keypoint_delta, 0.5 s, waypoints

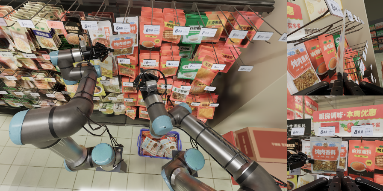R 3 527 472, -27 5 96, 96 0 27, 0. L -179 571 677, 92 12 37, 33 26 -90, 4. Camera 1941, 2 85 53, 100 -2 0

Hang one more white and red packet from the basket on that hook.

R499500500501500499501500499 L509505510502494495505503488
